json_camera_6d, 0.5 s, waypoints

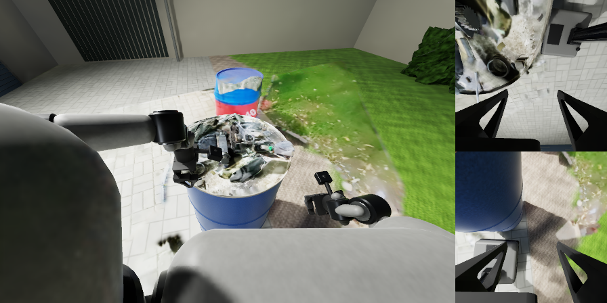R 358 197 606, 8 22 97, 98 -17 -5, 89. L -125 75 517, 0 70 71, 10 71 -70, 89. Base. Camera 556, 0 -70 -72
{"right": {"position": [0.358, 0.197, 0.606], "rotation": [-0.154, -0.960, 0.234, 0.984, -0.169, -0.046], "gripper": 0.089}, "left": {"position": [-0.125, 0.075, 0.517], "rotation": [0.995, -0.075, 0.072, 0.104, 0.709, -0.697], "gripper": 0.089}, "base": [0.000, 0.000, 0.000]}

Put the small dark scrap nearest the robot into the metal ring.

{"right": {"position": [0.358, 0.196, 0.606], "rotation": [-0.155, -0.960, 0.233, 0.984, -0.170, -0.047], "gripper": 0.089}, "left": {"position": [-0.125, 0.076, 0.517], "rotation": [0.995, -0.075, 0.072, 0.104, 0.709, -0.698], "gripper": 0.089}, "base": [0.025, 0.003, -0.013]}
